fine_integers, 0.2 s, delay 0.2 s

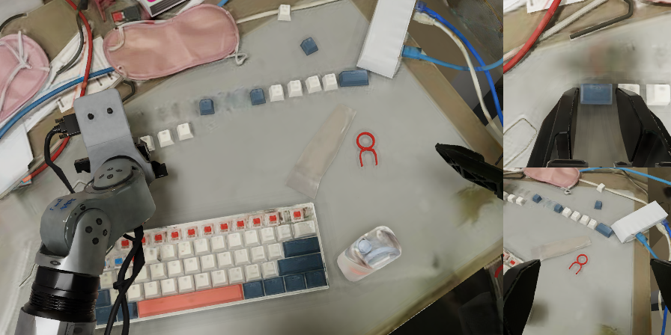R 244 -269 188, 72 35 -59, 41 -91 -5, 82. L 385 73 19, 60 -1 -80, -1 -100 0, 29. Camera 118 -5 715, 27 -9 -96, -31 -95 0
24437,-26852,18820,-25638,-5165,-12799,8177,38543,7269,1917,29762,-220,9924,2896

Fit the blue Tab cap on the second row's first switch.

24440,-26848,18838,-25637,-5173,-12804,8180,38448,7392,1535,29828,-179,9849,2994
